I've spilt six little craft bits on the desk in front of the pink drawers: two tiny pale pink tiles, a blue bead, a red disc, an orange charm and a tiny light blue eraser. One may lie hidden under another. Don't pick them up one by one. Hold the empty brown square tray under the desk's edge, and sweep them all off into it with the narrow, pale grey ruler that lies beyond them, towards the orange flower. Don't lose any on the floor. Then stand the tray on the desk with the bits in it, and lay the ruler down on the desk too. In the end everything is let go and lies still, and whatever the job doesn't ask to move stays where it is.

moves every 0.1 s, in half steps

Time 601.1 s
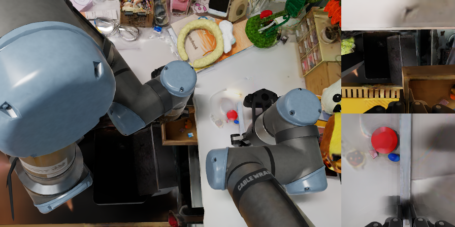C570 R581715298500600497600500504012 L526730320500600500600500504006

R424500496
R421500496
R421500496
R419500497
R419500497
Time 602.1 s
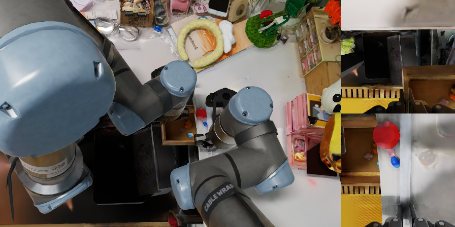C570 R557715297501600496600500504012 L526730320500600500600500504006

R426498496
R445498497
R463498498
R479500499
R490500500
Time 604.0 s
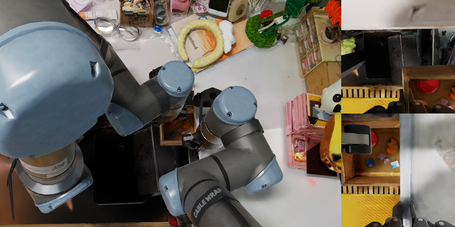C570 R551715296500600496600500504012 L524730319500600500600500504006

R586492504 L426436496
R588498503 L442388497
R584502504 L459352496
R561504501500500500522 L458346525
R541506501500500500522 L452350555
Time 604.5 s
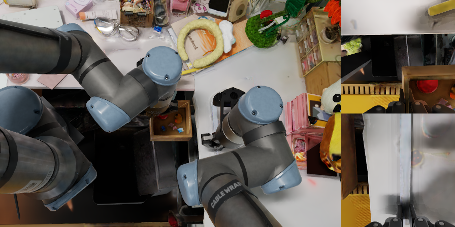C570 R563714297500600496600500504012 L516714320500600500600500504006

R523504500500500500522 L431390594
R510502500500500500522 L414430624
R506482501503500500521 L401462647
R503462500506500501506 L394484657
R506436495507500499508 L391496663
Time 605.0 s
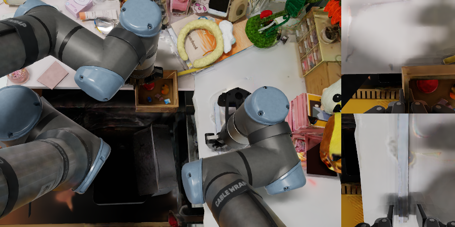C570 R565713297500600497600500504034 L504703338500600500600500504006

R511418489508500501508 L391502663
R518408481506500501509 L410524632
R524402472504500499508 L430542602
R528400468503500500508 L455544565
R530400464502500499506 L473540536
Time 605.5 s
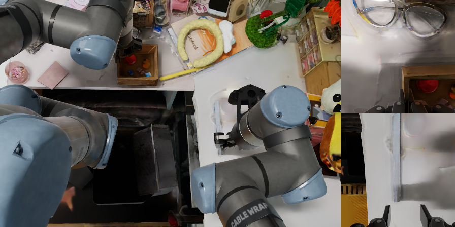C570 R568700294500600500600500504044 L492707357500600500600500504006

R530412467500500500506 L485530517
R527422469500500500505 L493520508
R518444478 L497512502500500500524
R512464486 L498508501500500500524
R505480491 L498504501500500500524
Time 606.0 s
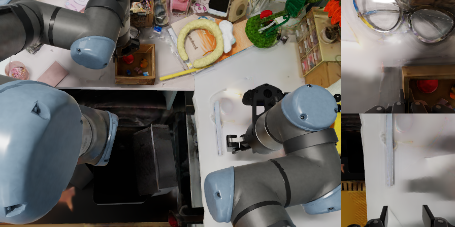C570 R572689290500600500600500504049 L490710358500600500600500504009

R502490496 L498502501500500500524
R500494497 L498482501500500500520
L500462500500500500505
L500428500
L500400500
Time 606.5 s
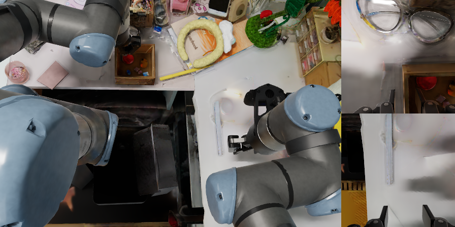C570 R572688290500600500600500504049 L490706358500600500600500504031

L500382500
L500372500
L500386500500500500505
L500400500500500500505
L500430500
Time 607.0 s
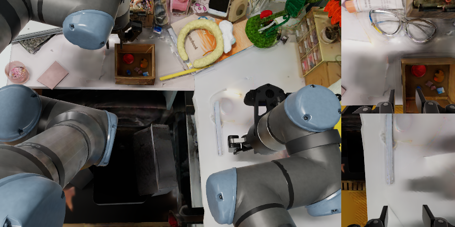C570 R572688290500600500600500504049 L490690358500600500600500504032

L500456500
L500474500
L500486500
L500492500
L500496500
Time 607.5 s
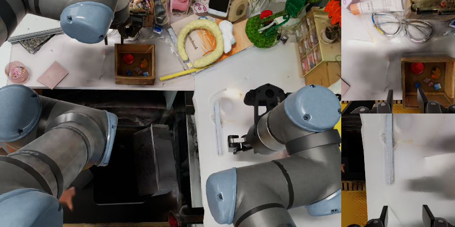C570 R572688290500600500600500504049 L490685358500600500600500504036

hold
hold
hold
hold
hold
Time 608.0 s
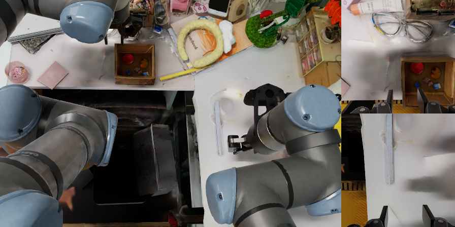C570 R572688290500600500600500504049 L490685358500600500600500504036

hold
hold
hold
hold
hold
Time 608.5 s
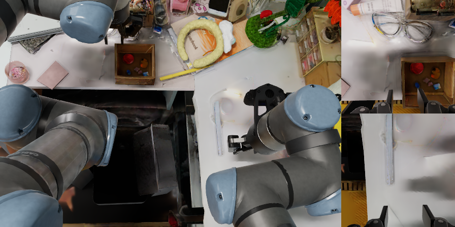C570 R572688290500600500600500504049 L490685358500600500600500504036

hold
hold
hold
hold
